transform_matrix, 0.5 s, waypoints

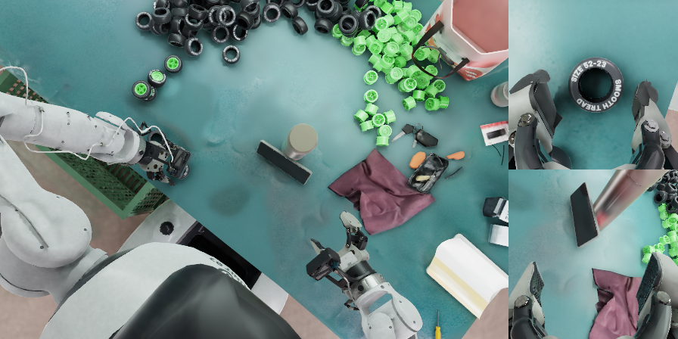R 301 -135 200, 32 83 -45, 89 -11 44, 99. L 181 251 17, 16 -59 -79, -97 -26 0, 75. Camera 255 45 1212, 4 3 -100, 62 -79 0
right matrix: -0.313 0.894 0.322 0.301 0.542 -0.111 0.833 -0.135 0.780 0.435 -0.449 0.200; gripper: 0.099
left matrix: 0.206 -0.966 0.156 0.181 -0.762 -0.258 -0.594 0.251 0.614 0.003 -0.789 0.017; gripper: 0.075

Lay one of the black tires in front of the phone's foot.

right matrix: -0.313 0.894 0.322 0.301 0.542 -0.110 0.833 -0.135 0.780 0.435 -0.450 0.200
left gripper: 0.034
